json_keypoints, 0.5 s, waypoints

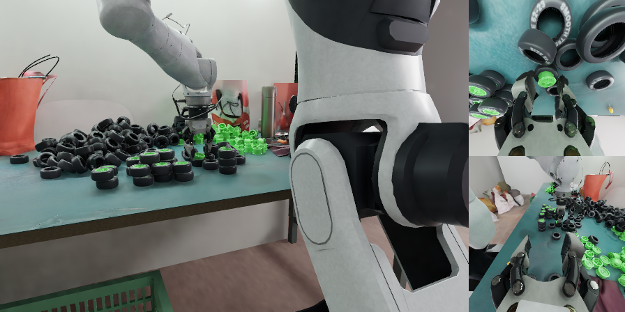R 326 -121 181, 0 100 0, 100 0 0, 63. L 395 180 36, 0 0 -100, 0 -100 0, 40. Camera -503 471 248, 89 -40 -23, -41 -91 0
{"right": {"points": [325.8, -241.4, 181.1, 284.4, -121.5, 181.0, 367.0, -121.4, 181.1]}, "left": {"points": [395.1, 180.1, 155.8, 394.6, 150.3, 35.8, 394.9, 210.2, 35.8]}}

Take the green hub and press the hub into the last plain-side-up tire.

{"right": {"points": [325.6, -241.5, 181.1, 284.1, -121.4, 181.0, 367.4, -121.5, 181.2]}, "left": {"points": [396.5, 181.3, 169.8, 396.3, 153.1, 49.7, 396.4, 209.9, 49.9]}}
